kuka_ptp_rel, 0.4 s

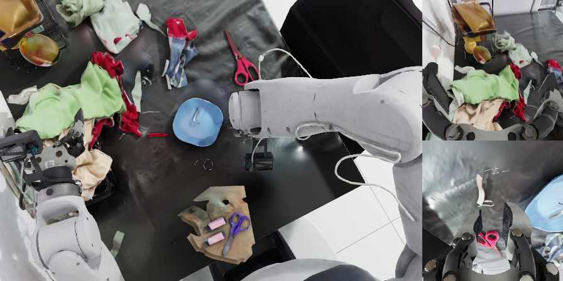R joints 35 -86 -68 -95 -68 -31 -10, 393 -136 66, 0 0 -100, 38 93 0, 27. L joints 71 -82 -92 -118 74 -5 -52, 557 238 320, 95 -16 -26, -16 -99 1, 121. Camera 302 11 1107, 9 -5 -99, -45 -89 0

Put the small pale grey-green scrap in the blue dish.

R: PTP_REL {A1 0.75, A2 0.97, A3 -0.70, A4 -2.32, A5 -0.69, A6 1.04, A7 0.86}
R: GRIP(27.2)
